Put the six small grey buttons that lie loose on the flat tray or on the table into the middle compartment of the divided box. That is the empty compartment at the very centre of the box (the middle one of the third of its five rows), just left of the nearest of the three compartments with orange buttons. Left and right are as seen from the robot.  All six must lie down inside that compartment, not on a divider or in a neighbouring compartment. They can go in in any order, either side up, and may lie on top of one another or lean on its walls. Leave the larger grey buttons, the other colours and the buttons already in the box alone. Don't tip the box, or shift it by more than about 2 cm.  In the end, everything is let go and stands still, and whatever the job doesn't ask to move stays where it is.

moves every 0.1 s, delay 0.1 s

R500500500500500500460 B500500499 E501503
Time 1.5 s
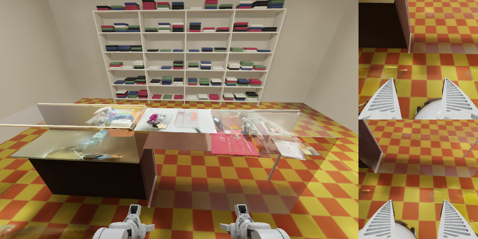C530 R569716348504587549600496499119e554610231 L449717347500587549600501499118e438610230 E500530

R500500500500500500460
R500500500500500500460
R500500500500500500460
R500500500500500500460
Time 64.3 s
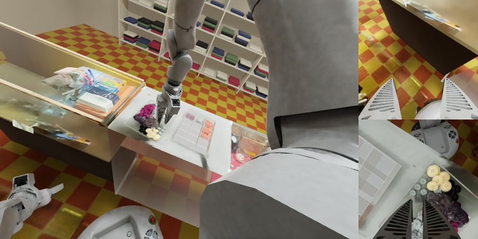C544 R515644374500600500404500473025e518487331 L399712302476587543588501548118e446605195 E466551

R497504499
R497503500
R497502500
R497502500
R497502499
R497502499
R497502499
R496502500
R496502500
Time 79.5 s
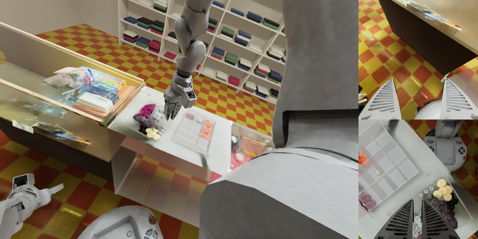C544 R519629372500600500417500444020e522476325 L399712302476587543588501548118e446605195 E466551

R493500500
R496501500
R496501500
R496501500
R496501500
R496501499
R497501499
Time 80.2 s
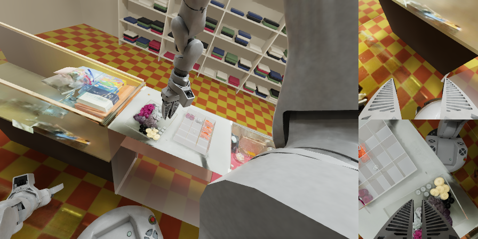C544 R518629373500600500418501443020e522476325 L399712302476587543588501548118e446605195 E466551

R498501500
R498501500
R498501500
R498501500
R498501500
R498501500
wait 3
R499517501e498511508
R499547501e496531521
R501556497e495538524
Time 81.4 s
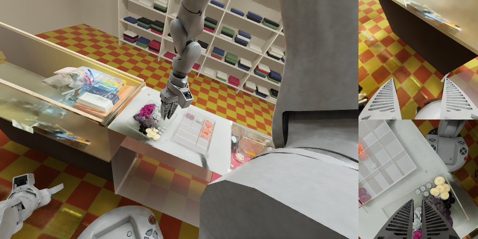C544 R517634374500600501418501442020e521478326 L399712302476587543588501548118e446605195 E466551

R503534495e497523514
R502512497
R500503500
R500501500
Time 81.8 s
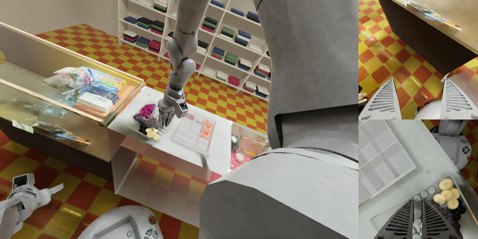C544 R517645373500600501418501442020e520486331 L399712302476587543588501548118e446605195 E466551

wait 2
R501502499
R502503499
R503503499
R502503499
R502503499
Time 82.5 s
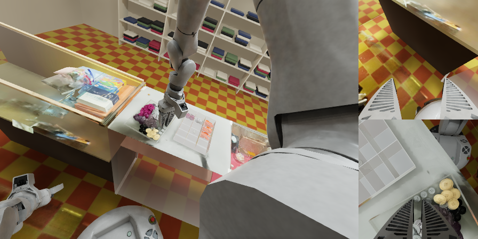C544 R517645373500600501418500442020e520486332 L399712302476587543588501548118e446605195 E466551

R502504500
R502504500
R501503500e494504500
R501502500e493503499
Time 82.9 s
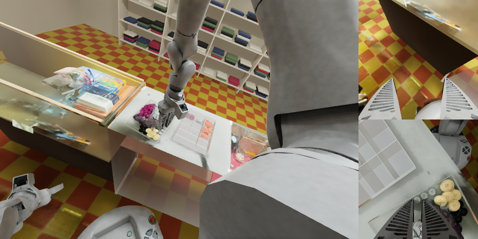C544 R518646372500600501418500442020e520487332 L399712302476587543588501548118e446605195 E466551

R501502500
R501502501
R501502501
R501502500
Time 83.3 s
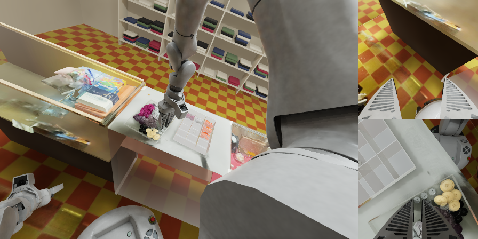C544 R518646372500600501418500442020e519487331 L398712302476587543588501548118e446605195 E466551

R501502500
R501502500
R501502500
R501502501
R501502501
R501502500
R501502500
R501502500
R501502500
R501502500500500500492
R501502500500500500492
R502501501500500500494
R502499501
R502499500
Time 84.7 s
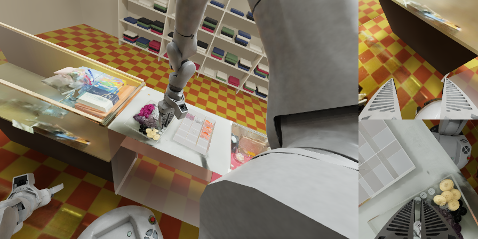C544 R517646372500600501418500442015e519487331 L398712302476587543588501548118e446605195 E466551

R503499500
R502499501499500500507
R502499501
R504500500
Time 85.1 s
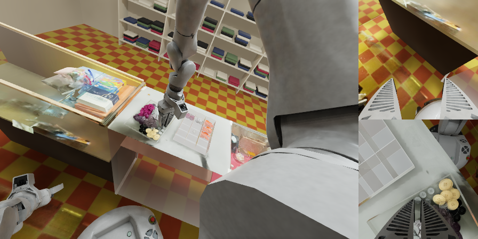C544 R516646373499600501418499442015e519487331 L398712302476587543588501548118e446605195 E466551

R505500500
R505500500
R505500499
R505500499
R505500500
R505500500
R504500500
R504500500
R504500500
R504500500
R503484500e500489494
R500453501e502468481
R498443502e503463476
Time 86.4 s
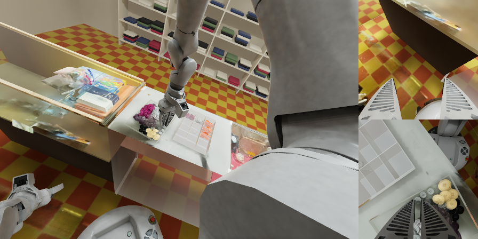C544 R517639371499600499418499442015e519483329 L399712302476587543588501548118e446605195 E466551

R498466504e502478485
R500489502
R501498500
hold
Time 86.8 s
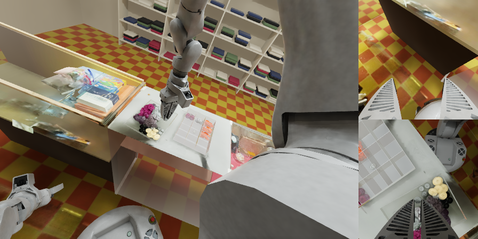C544 R516630372499600500418499442015e520477325 L399712302476587543588501548118e446605195 E466551

hold
R508500501500504499500e501500501
R527501503500515499500e505501504
R549502504499528499500e512503509
R565503501498538498500e517506513
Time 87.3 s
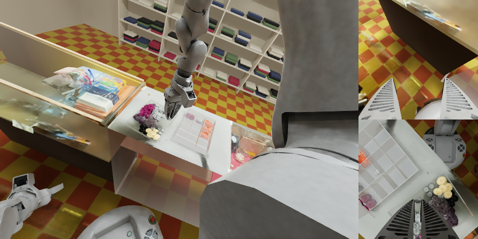C544 R527629374500600500408500460015e523477326 L399712302476587543588501548118e446605195 E466551

R569503498498543499500e519507514
R567502496499542500500e519508513
R559501496500538500500e517507511
R545501497500530501500e514506509
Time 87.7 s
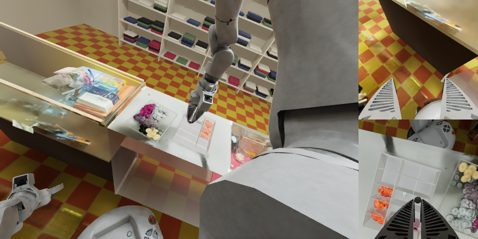C544 R554628374501600500402501519015e529478330 L399712302476587543588501548118e446605195 E466551

R527501497500519501500e509505506
R510502498500508500500e503503503
R502502499
hold
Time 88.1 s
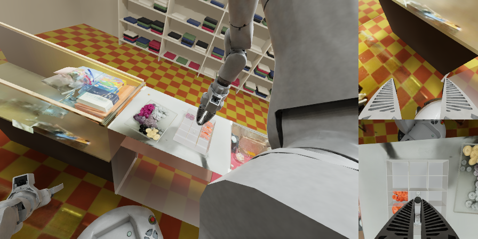C544 R561628374500600500406500534015e532479331 L399712302476587543588501548118e446605195 E466551

hold
hold
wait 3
R499512501e500507505
R498532501e500521513
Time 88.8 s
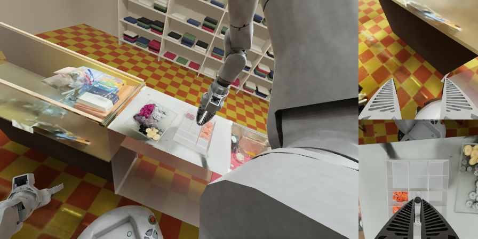C544 R561630373500600500406500535015e532481333 L399712302476587543588501548118e446605195 E466551

R498537502e500525515
R501521500e500515509
R501507501
R499502502
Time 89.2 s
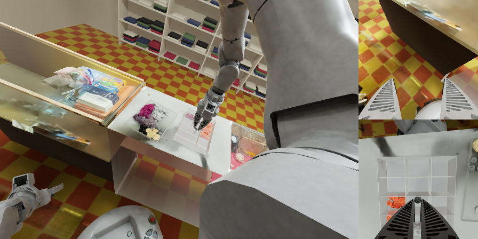C544 R561639373500600500406500535015e532486336 L399712302476587543588501548118e446605195 E466551

R499501502
R499501502
R498501502
R498501502
R498501502
R498501502
R498501502
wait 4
R500500500500500500514
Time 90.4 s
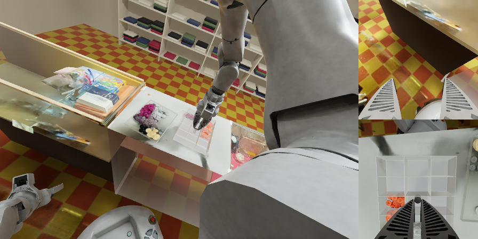C544 R561639374500600500406500535015e532487336 L399712302476587543588501548118e446605195 E466551

R500501500500500500506
hold
hold
hold
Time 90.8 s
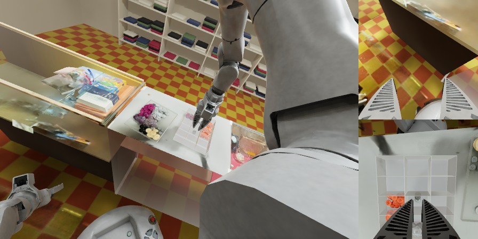C544 R561639374500600500406500535021e532486336 L399712302476587543588501548118e446605195 E466551

hold
R500488500e501492496
R500466500e501477488
R501458500e501473484
R501475502e500484490
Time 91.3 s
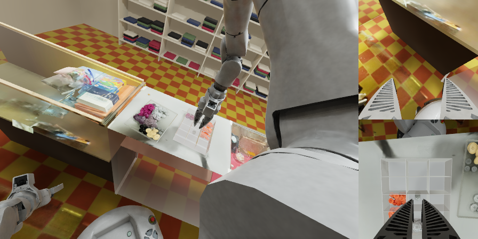C544 R560630374500600500406500535021e532482333 L399712302476587543588501548118e446605195 E466551

R501491501
R503496499
R503497499
R503497499
R503497500
R503497500
R503497500
R503497499
R503497499
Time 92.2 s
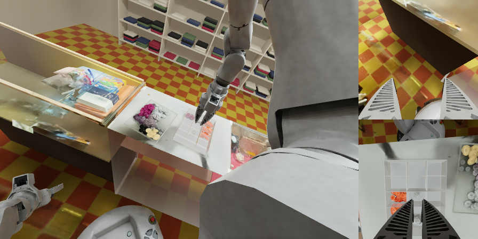C544 R560629374500600500406500535021e532479332 L399712302476587543588501548118e446605195 E466551

R501498500
R502499500
R502499500
R502499500
R502499500
R502499500
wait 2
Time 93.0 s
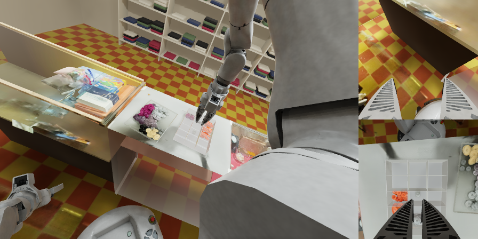C544 R561628374500600500406500535021e532479331 L399712302476587543588501548118e446605195 E466551

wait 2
R498500499500498500500e500499500
R495501497499493499500e499498499
R489503495499486499500e496497497
R483504494499479498500e494495495
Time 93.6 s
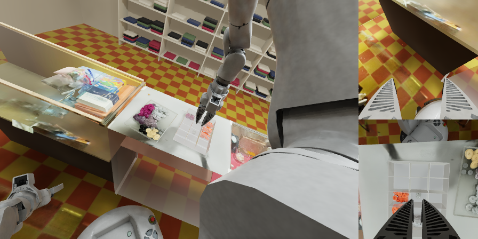C544 R560628372502600499403502525021e532478330 L399712302476587543588501548118e446605195 E466551

R477503494499473498500e492493493
R471502497499468498500e491492492
R463502498500465499500e490492491
R455501499501462500500e489491489
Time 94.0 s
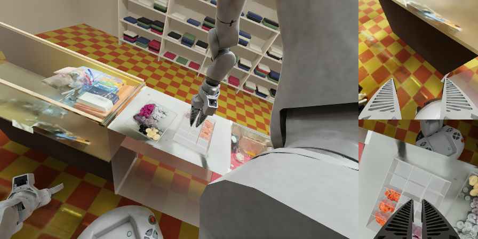C544 R549630368506600497402506481021e528476328 L399712302476587543588501548118e446605195 E466551

R449500498501461502500e488490488
R445499496500461503500e488491488
R444498492500463504500e489492488
R447498489500466504500e490492488
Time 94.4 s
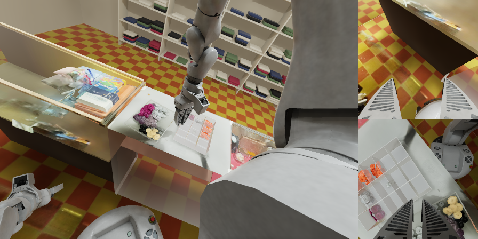C544 R529630366504600500427503432021e524472323 L399712302476587543588501548118e446605195 E466551

R454498487500471504500e492493490
R463498488500479503500e494495492
R476499492500487502500e496497495
R489500498500495502500e498499498
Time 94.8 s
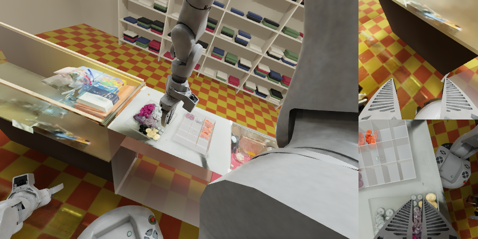C544 R515629361501600500452500412021e522470320 L399712302476587543588501548118e446605195 E466551

R495501499
R497501500
R498500500
R498500500
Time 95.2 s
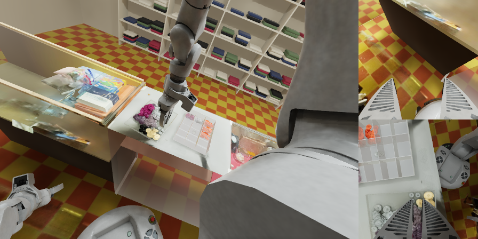C544 R515629361500600500453500412021e521471320 L399712302476587543588501548118e446605195 E466551

R498501500
R498501500
R498501501
R498501501
R498500501
R497500501
R498501501
R498501500
R498501500
R498516501e496510508
R498543501e492529523
R499552499e493536527
R500532495e496522516
R499511496
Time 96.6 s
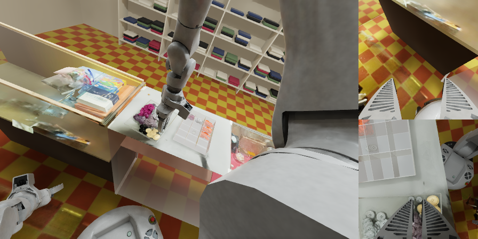C544 R515643361500600500453500412021e520478326 L398712302476587543588501548118e446605195 E466551

R497503499
R497502500
R497502500
R497502500
R497502500
R497502500
R498502500
hold
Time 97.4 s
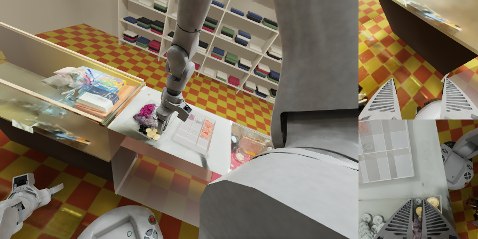C544 R515643361500600500453500412021e519480327 L399712302476587543588501548118e446605195 E466551

hold
hold
R499501500500500500495
R499502499500500500495
R498503499
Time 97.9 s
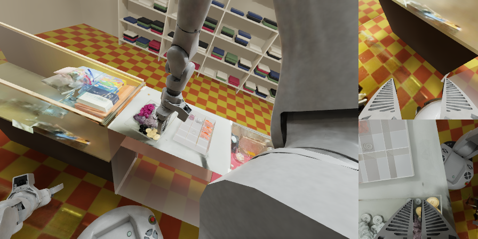C544 R515644361500600500453500412017e519480327 L399712302476587543588501548118e446605195 E466551

R498503499
R498503499
R498503500
R498503500e493503499
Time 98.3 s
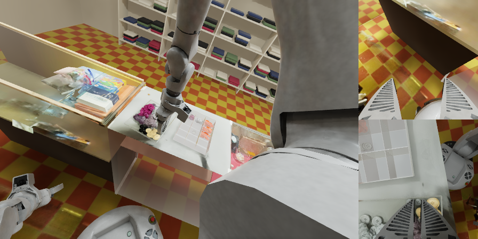C544 R515645361500600500453500412015e519481327 L399712302476587543588501548118e446605195 E466551

R498503500e493503499
hold
hold
hold
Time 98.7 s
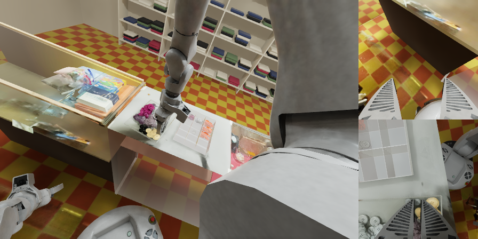C544 R514646361499600500453500412015e518481327 L399712302476587543588501548118e446605195 E466551

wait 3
R500501500
R500502500
R501503500
R501502501
hold
hold
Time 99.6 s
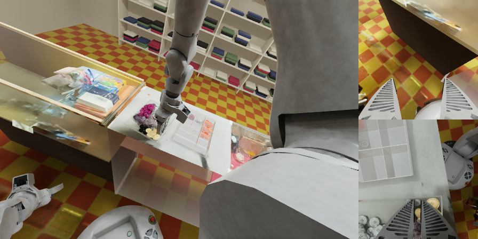C544 R514646361499600500453500412015e517482327 L399712302476587543588501548118e446605195 E466551

hold
R501500501500500499505
R501500502500500499505
hold
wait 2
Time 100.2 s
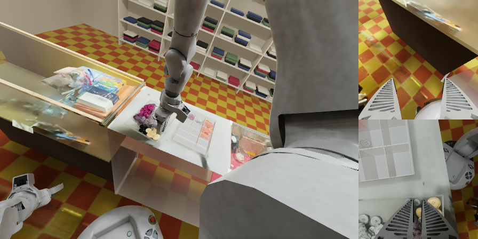C544 R514646362500600500453500412019e517482328 L399712302476587543588501548118e446605195 E466551

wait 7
R500500500
R501500501
R501500502
R501500503
R501500502
hold
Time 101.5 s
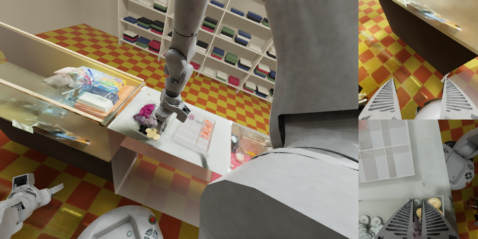C544 R514646362500600500453500412019e517482328 L399712302476587543588501548118e446605195 E466551

hold
hold
hold
hold
hold
hold
hold
hold
R500500502
R500499502
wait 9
R499500500500500500505
R499500500500500500505
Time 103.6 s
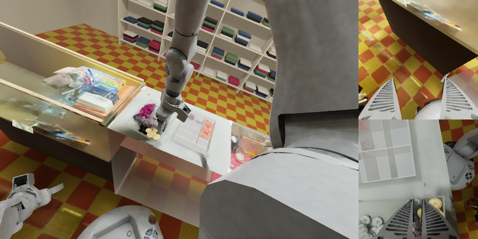C544 R515646362500600500453500412021e517482328 L399712302476587543588501548118e446605195 E466551

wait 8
R500502500
R501503500
R500502500
R500502500
R500502500
R500502500
R500502500
hold
hold
hold
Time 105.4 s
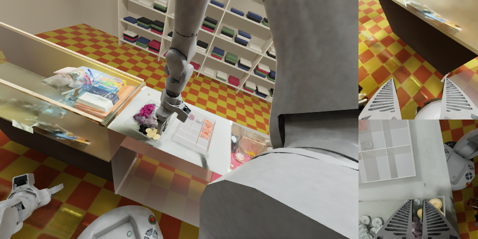C544 R515646362500600500453500412024e517482328 L399712302476587543588501548118e446605195 E466551

hold
R500501500
R500502501
R500503500
R500502500
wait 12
R500502500500500500488
R500502500500500500488
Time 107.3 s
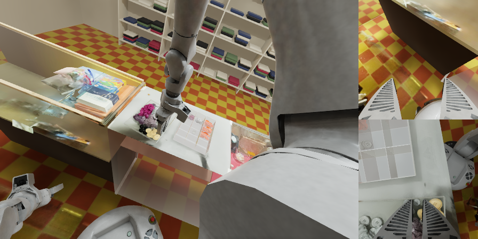C544 R515646363500600500453500412019e517483328 L398712302476587543588501548118e446605195 E466551

R500500500500500500493
hold
hold
hold
R500500500500500500507
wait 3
R500494500
R500488500
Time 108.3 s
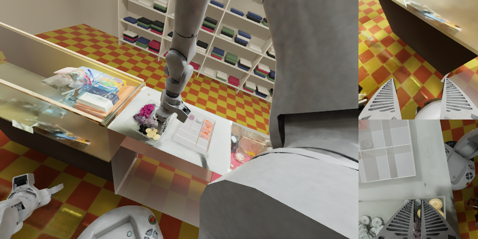C544 R515646363500600500453500412015e517482328 L398712302476587543588501548118e446605195 E466551

R500490500
R502490500
R502487499
R502484500
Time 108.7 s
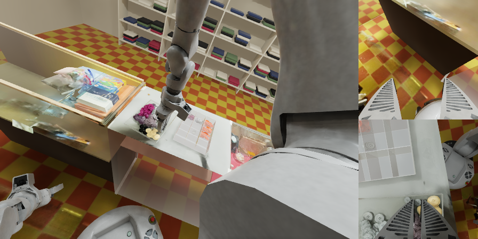C544 R514642363499600501453500412015e518479326 L398712302476587543588501548118e446605195 E466551

R502483500
R503485500
R503485500
R503484500
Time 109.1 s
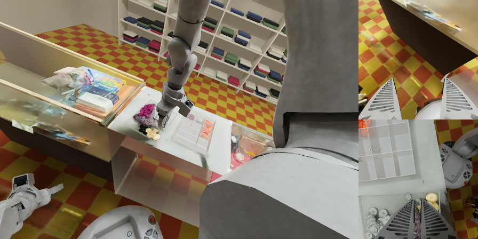C544 R514636362499600500453500412015e519475323 L398712302476587543588501548118e446605195 E466551

R503484501
R503484501
R504485501
R504491501e506494498
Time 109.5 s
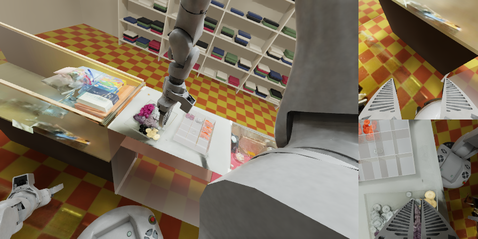C544 R514631362499600500453500412015e520472320 L398712302476587543588501548118e446605195 E466551

R504496501e505497501
hold
hold
hold
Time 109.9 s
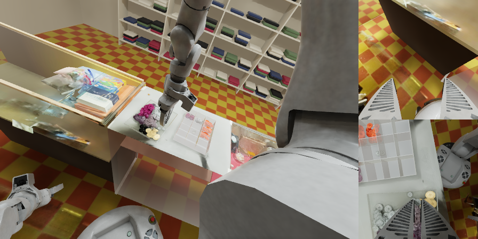C544 R515630363500600500453500412015e521471320 L398712302476587543588501548118e446605195 E466551

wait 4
R503501502500502500500e501501502
R513501506500509499500e503502504
R527502512501518498500e504504507
R540503514501526497500e506506510
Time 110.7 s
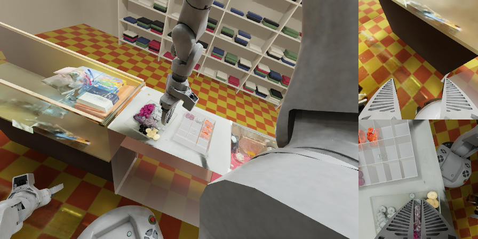C544 R520629365501600501443502418015e522471321 L398712302476587543588501548118e446605195 E466551

R548504513500532497500e508508512
R553504510500536497500e509510514
R554504506499539497500e509511514
R551503502499540498500e510511514
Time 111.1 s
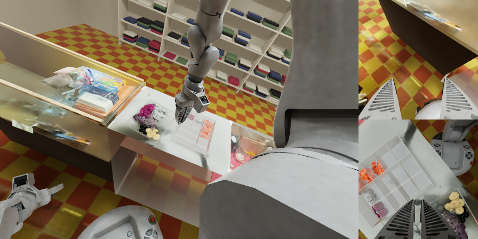C544 R537629370504600501414504450015e525473324 L398712302476587543588501548118e446605195 E466551

R545503501500539500500e510511513
R539502501500537501500e509511512
R532501502500534501500e508511512
R524501503500529502500e507510510
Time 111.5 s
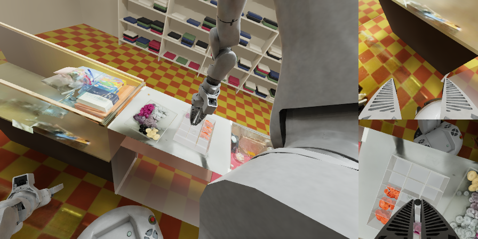C544 R554629371504600499400504503015e529477329 L398712302476587543588501548118e446605195 E466551

R518501505501524503500e506508508
R513501505501518502500e504506506
R509501503501510501500e502504504
R505501501500504500500e500502502
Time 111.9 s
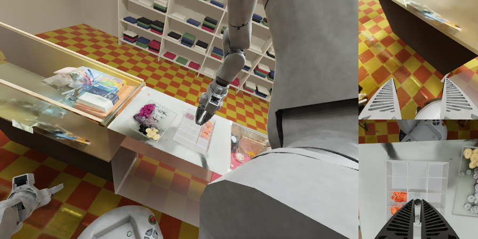C544 R560628373500600500405500532015e532479331 L398712302476587543588501548118e446605195 E466551

R502501501
R502501501
R502501501
R502501501
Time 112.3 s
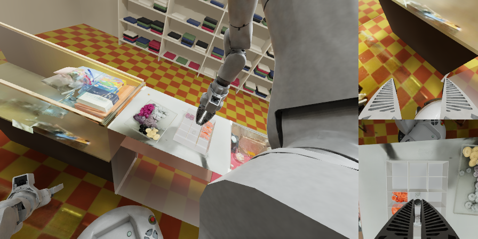C544 R560629373500600500406500534015e532480332 L398712302476587543588501548118e446605195 E466551

R502501501
R502501501
R502501501
R502501501
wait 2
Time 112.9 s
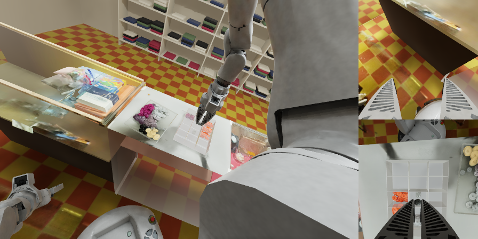C544 R561629373500600500406500534015e532481333 L398712302476587543588501548118e446605195 E466551

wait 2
R499511501e500507505
R499530502e499520513
R498537502e499525515
R499522499e499515509
R499508499
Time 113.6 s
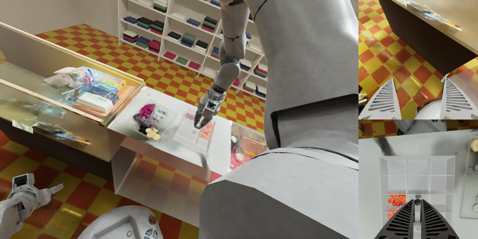C544 R561638374500600500406500535015e532486335 L398712302476587543588501548118e446605195 E466551

R497502501
R497502501
R497502501
R497502501
R496501501
R496501501
R497501501
R498501501
R498501501
R498501501
R498501501
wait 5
R499500500500500500514
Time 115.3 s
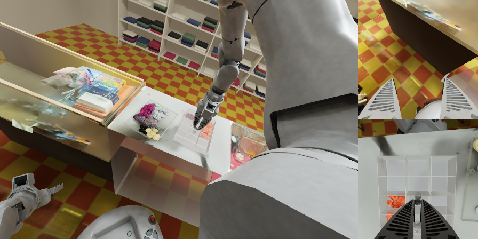C544 R561639374500600500406500535015e532487336 L398712302476587543588501548118e446605195 E466551

R499501500500500500509
hold
hold
hold
